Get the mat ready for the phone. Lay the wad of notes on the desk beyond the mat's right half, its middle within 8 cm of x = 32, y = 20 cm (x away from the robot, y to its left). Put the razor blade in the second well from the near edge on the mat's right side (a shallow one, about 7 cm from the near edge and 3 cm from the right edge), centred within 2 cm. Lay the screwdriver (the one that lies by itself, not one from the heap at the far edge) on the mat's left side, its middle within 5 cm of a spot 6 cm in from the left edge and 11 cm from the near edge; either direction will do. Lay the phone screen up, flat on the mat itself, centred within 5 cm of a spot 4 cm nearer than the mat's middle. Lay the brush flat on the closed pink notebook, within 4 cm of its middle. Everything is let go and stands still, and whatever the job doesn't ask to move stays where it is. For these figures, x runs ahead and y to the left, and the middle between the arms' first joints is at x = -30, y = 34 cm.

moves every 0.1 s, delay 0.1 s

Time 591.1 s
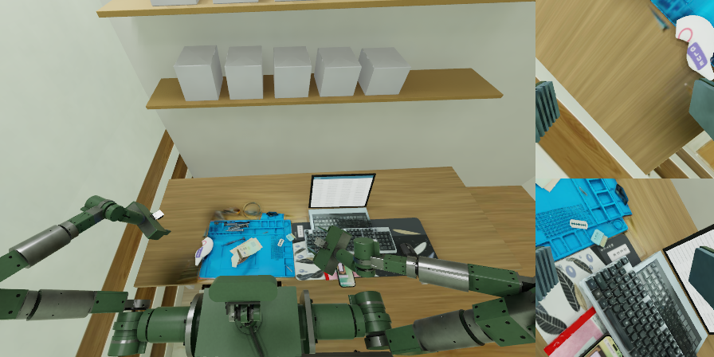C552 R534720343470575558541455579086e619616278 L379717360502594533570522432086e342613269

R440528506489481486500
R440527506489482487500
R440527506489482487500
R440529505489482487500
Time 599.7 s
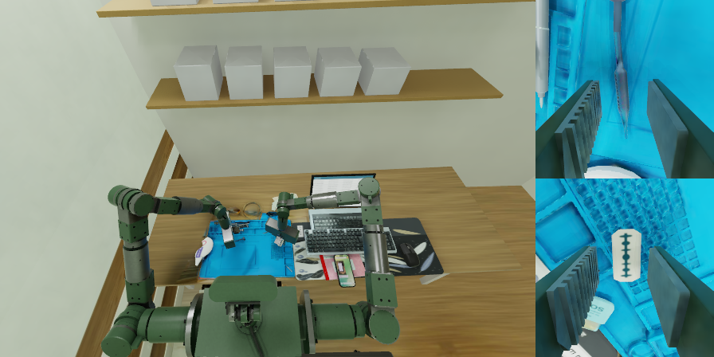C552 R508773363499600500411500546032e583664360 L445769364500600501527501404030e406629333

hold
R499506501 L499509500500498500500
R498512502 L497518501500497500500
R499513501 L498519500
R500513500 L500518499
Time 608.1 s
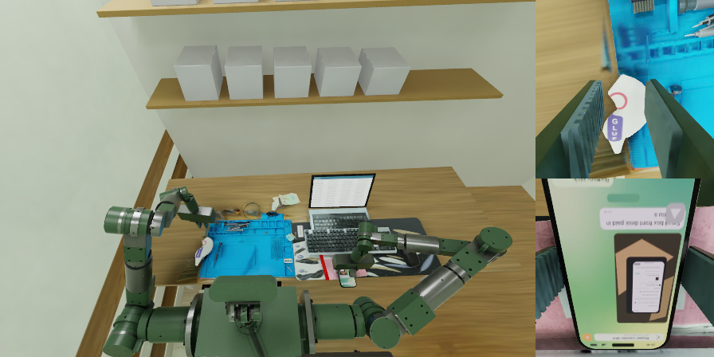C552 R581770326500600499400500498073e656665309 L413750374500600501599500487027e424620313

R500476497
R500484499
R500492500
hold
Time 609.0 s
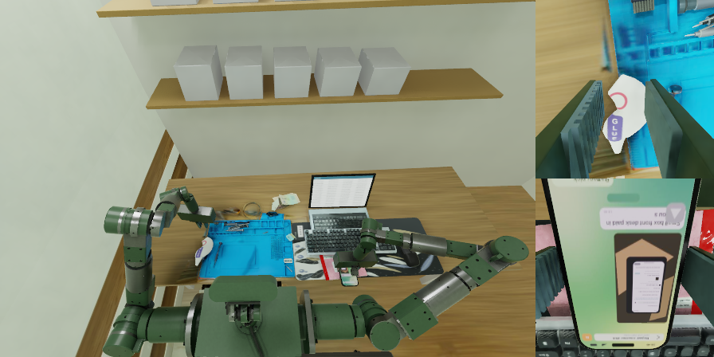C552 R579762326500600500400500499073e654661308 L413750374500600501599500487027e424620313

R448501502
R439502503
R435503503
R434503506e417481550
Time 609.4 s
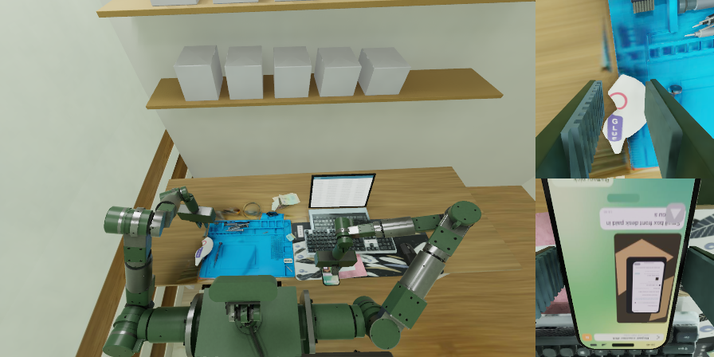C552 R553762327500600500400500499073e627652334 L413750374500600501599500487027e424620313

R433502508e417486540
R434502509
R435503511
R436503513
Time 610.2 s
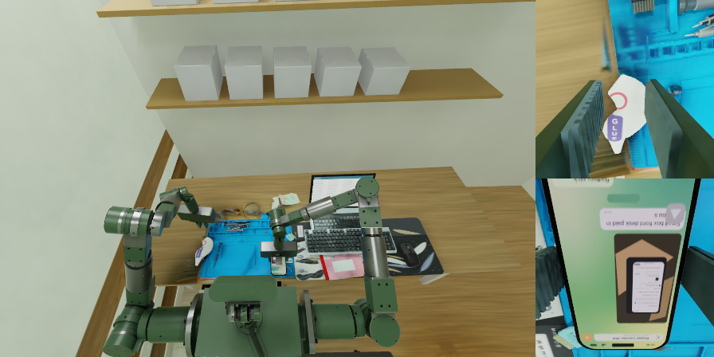C552 R497764340500600500400500499073e569654355 L413750374500600501599500487027e424620313

R436503519
R439509518
R442515517
R464522509
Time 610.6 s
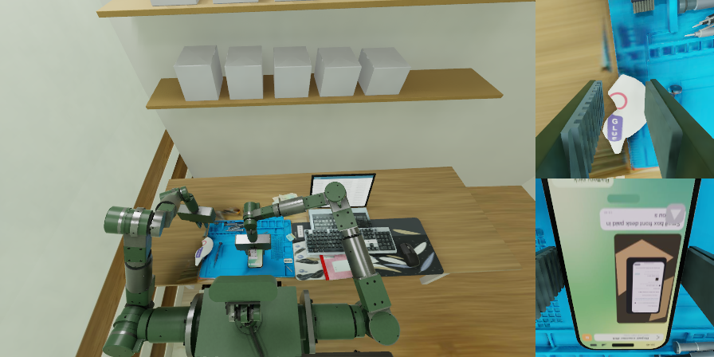C552 R470767349499600500400499498073e550662357 L413750374500600501599500487027e424620313

R485527502
R495521501
R499514500
R501507500500501500514
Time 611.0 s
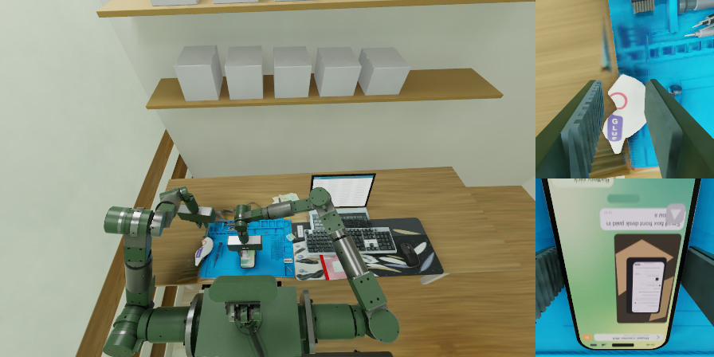C552 R467776349500600500400500498073e542669357 L413750374500600501599500487027e424620313

R500502500500500500514e502506503
R500501500500500500509e502505502
hold
hold
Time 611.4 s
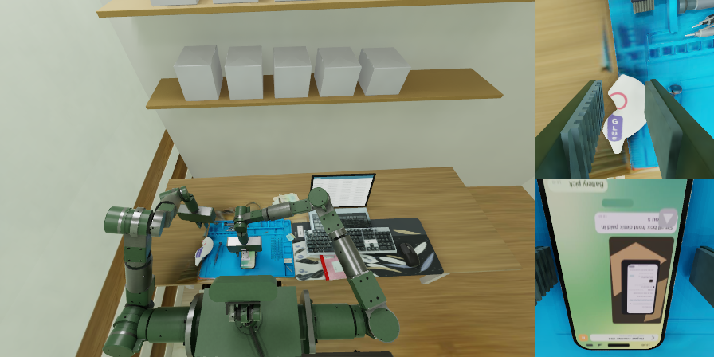C552 R466776349500600500400500498087e542671358 L413750374500600501599500487027e424620313

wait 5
R500491500500503500500
R500483500500506500500
R513473506500515500500
R526465511500524500500
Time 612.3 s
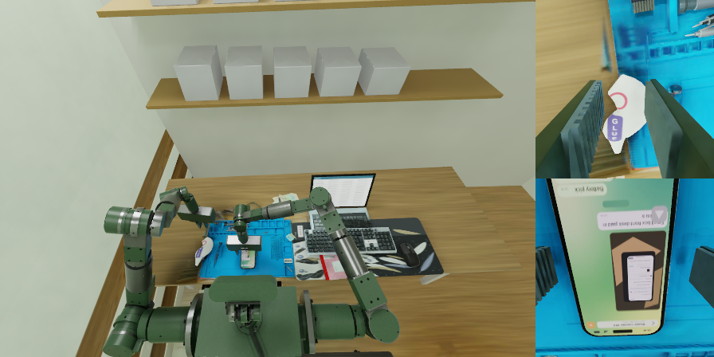C552 R468770349500600499401500510086e547666357 L413750374500600501599500487027e424620313

R544475518501525500461
R557488523501524500461
R562495525500524500477e559489502
R562495525500525500494e560491499
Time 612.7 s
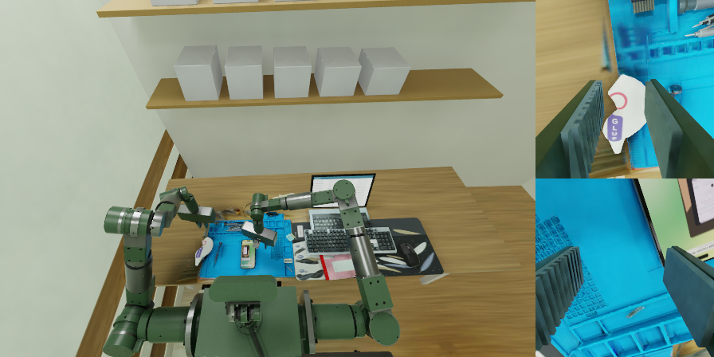C552 R490762358500600500412500547050e566657357 L413750374500600501599500487027e424620313

R561496524500521500500
R561497526500518501500
R552507521500520500500
R541516516500522500500
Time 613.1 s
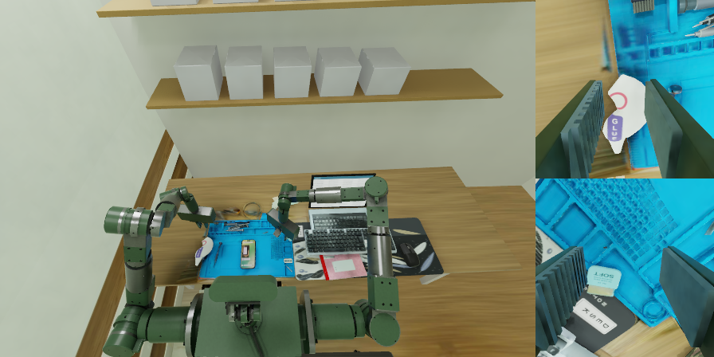C552 R512762367499600500428500569048e586655356 L413750374500600501599500487027e424620313

R521518508500512500500
R504518501
R500511500
R500503500
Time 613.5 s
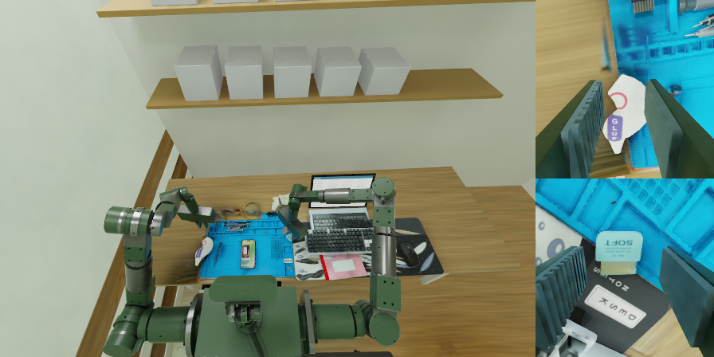C552 R520769370499600500439500579047e592657356 L413750374500600501599500487027e424620313

hold
hold
R501508499500501500500
R503516498500503500500
R502517499
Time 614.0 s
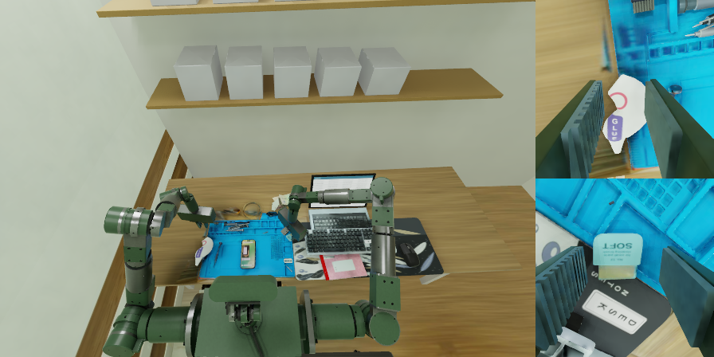C552 R520771370499600500440499580047e592659357 L413750374500600501599500487027e424620313

R500515500
R500510500
R500504500
R500501500500500500460
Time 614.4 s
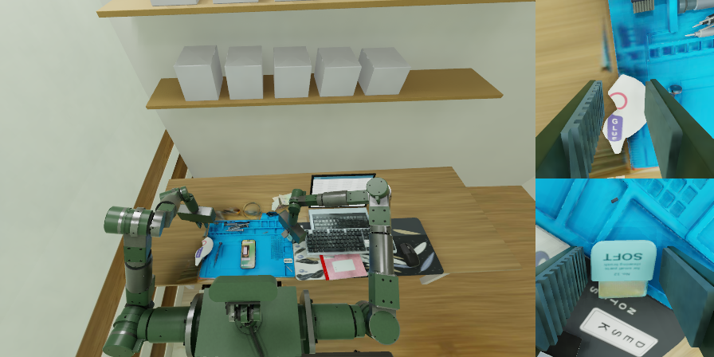C552 R520777370499600500441500581047e591661358 L413750374500600501599500487027e424620313

R500500500500500500460
R500500500500500500464
R500500500500500500464
R500500500500500500464
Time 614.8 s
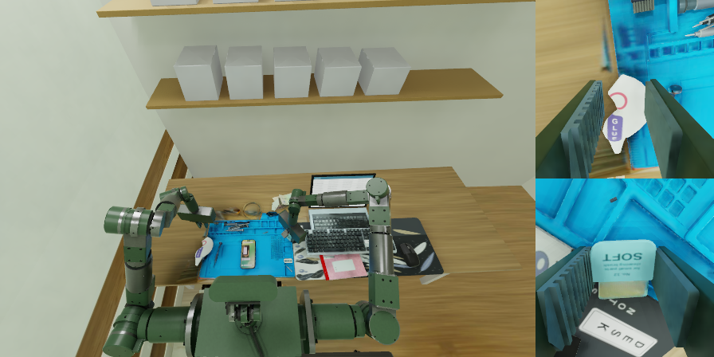C552 R521777370499600500441500581037e591661358 L413750374500600501599500487027e424620313

R500494500
R500488500
R500475500
R500465500
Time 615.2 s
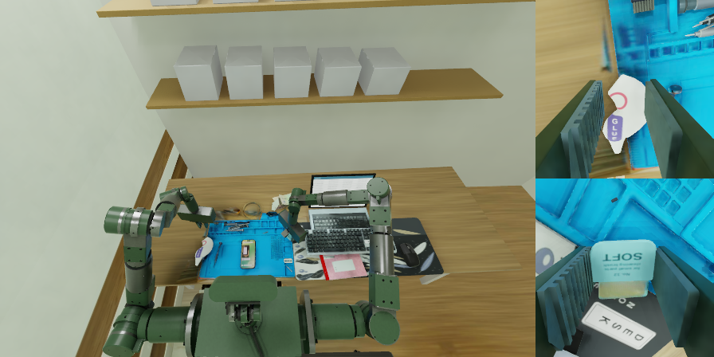C552 R520772370500600500441500581037e592659357 L413750374500600501599500487027e424620313

R500472501
R500482501
R500491500
R500497500
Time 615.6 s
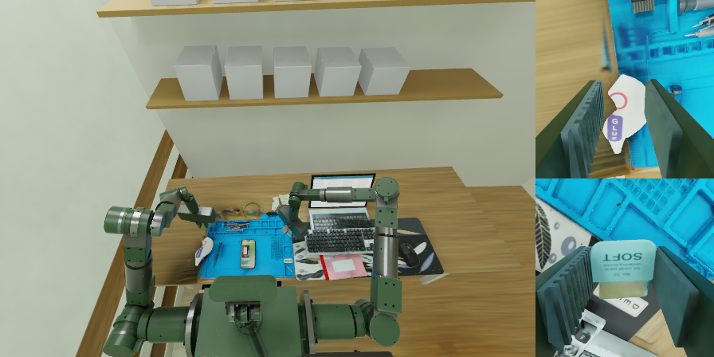C552 R520763370500600500441500581037e593654354 L413750374500600501599500487027e424620313

hold
hold
R502500491500503500490
R504500482500506500490
R510500464500513500490
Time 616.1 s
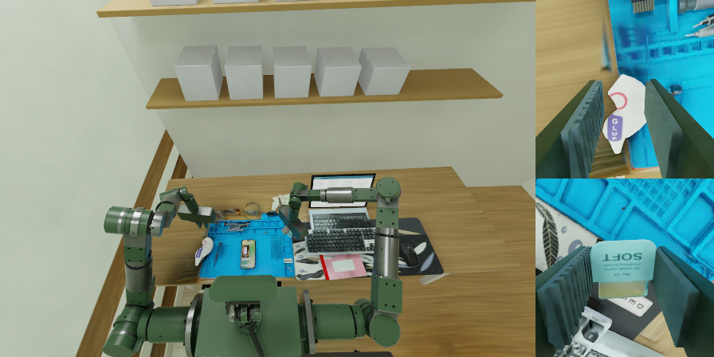C552 R521763366500600500444500583037e595651352 L413750374500600501599500487027e424620313

R516499449500519500490
R529499444500523500490
R539499446500527500490
R551499458500528500490
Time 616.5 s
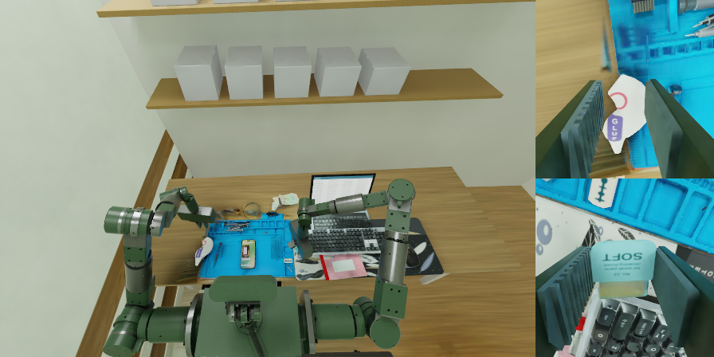C552 R530763345499600499473500596037e600644345 L413750374500600501599500487027e424620313

R559499471501527500490
R565500482500526500490
R566500493500524500490
R566505496500523500490
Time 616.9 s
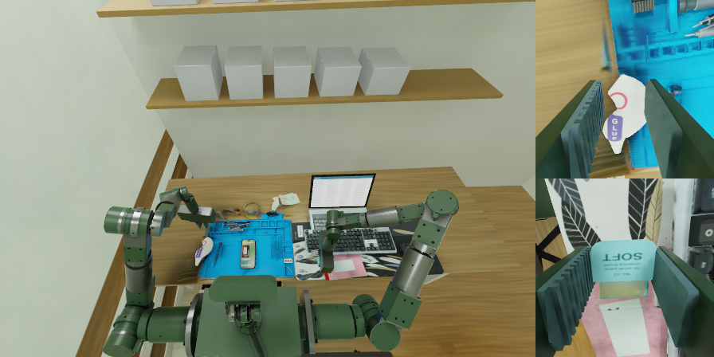C552 R560763334500600500517500599037e623639327 L413750374500600501599500487027e424620313

R564509497501523500490
R541518497500515500490
R519525499500507500490
R507520500
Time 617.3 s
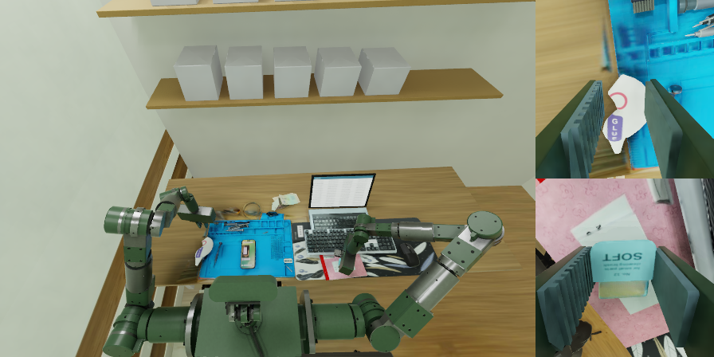C552 R579770334500600501540500592037e640644314 L413750374500600501599500487027e424620313

R501514499
R500507499500500501514
R500502499500500500513
R500500500500500500509e497497501
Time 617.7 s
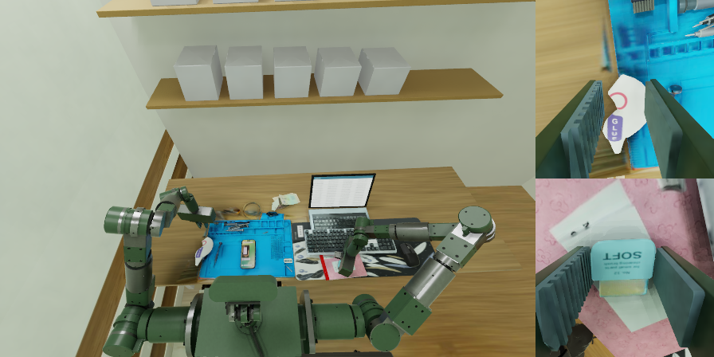C552 R579774333500600500540500591045e640646317 L413750374500600501599500487027e424620313

hold
hold
hold
hold
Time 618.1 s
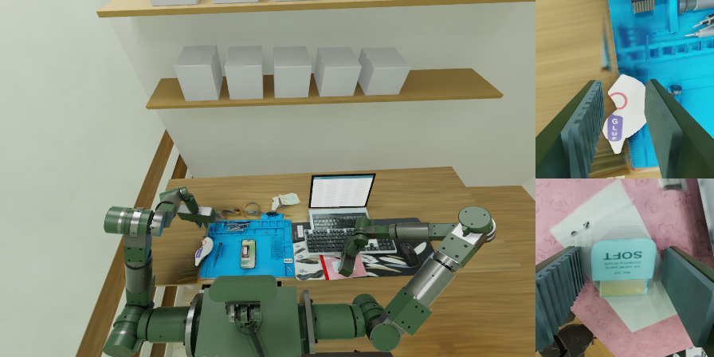C552 R579774333499600500541500591050e640645316 L413750374500600501599500487027e424620313

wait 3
R500491500
R500482500
R500464501
R500451501
R499460501
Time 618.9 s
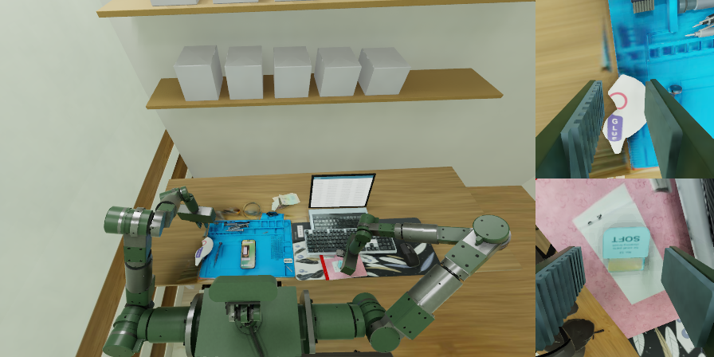C552 R580763333500600500540500592050e642642309 L413750374500600501599500487027e424620313

R499474501
R500487501
R500497501
hold
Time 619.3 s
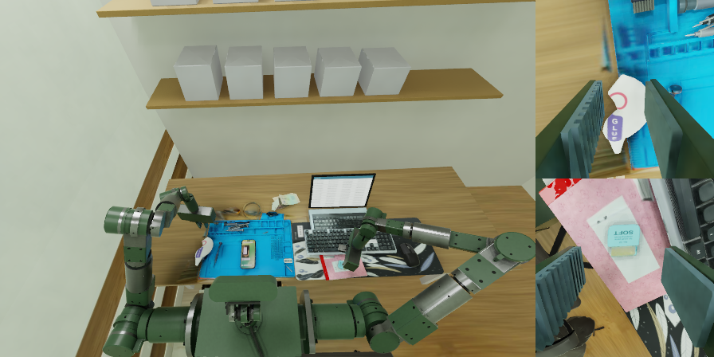C552 R579753333500600501540500592050e644639300 L413750374500600501599500487027e424620313

hold
hold
hold
hold
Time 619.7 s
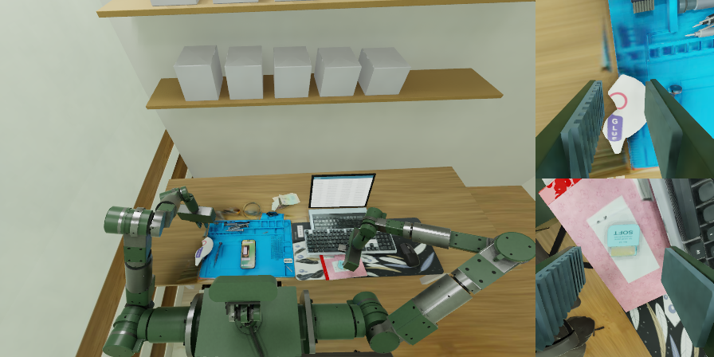C552 R579753333500600501540500592050e644639300 L413750374500600501599500487027e424620313

hold
hold
hold
hold
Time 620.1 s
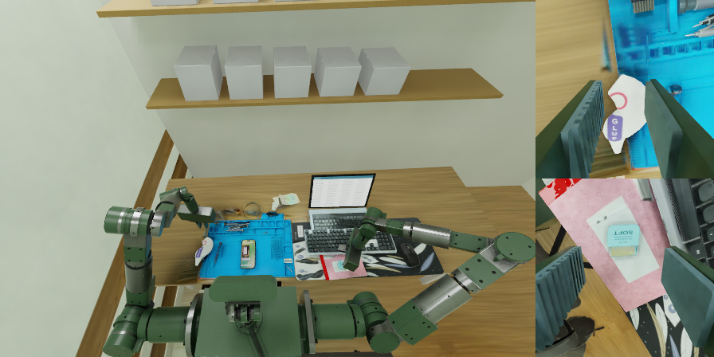C552 R579753333500600501540500592050e644639300 L413750374500600501599500487027e424620313

hold
hold
hold
hold
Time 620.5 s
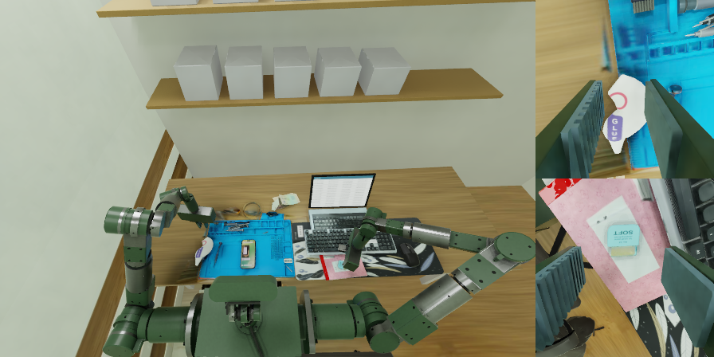C552 R579753333500600501540500592050e644639300 L413750374500600501599500487027e424620313

done
